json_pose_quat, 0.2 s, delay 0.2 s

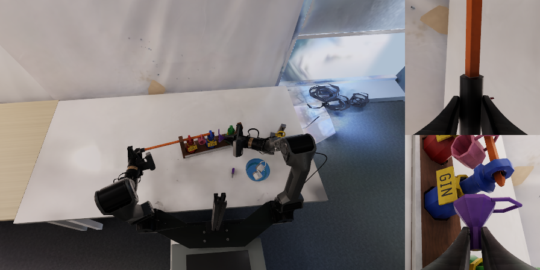R 352 -96 99, 50 76 -41, 64 -1 77, 10. L 291 343 124, 90 4 -44, -43 -9 -90, 20. Camera -183 39 1031, 52 -1 -86, -6 -100 -3
{"right": {"position": [0.352, -0.096, 0.099], "rotation": [0.004, 0.458, 0.704, 0.543], "gripper": 0.010}, "left": {"position": [0.291, 0.343, 0.124], "rotation": [0.369, -0.633, 0.564, -0.381], "gripper": 0.020}}

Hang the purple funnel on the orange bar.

{"right": {"position": [0.352, -0.096, 0.100], "rotation": [0.003, 0.459, 0.703, 0.544], "gripper": 0.005}, "left": {"position": [0.293, 0.335, 0.124], "rotation": [0.369, -0.633, 0.563, -0.382], "gripper": 0.000}}
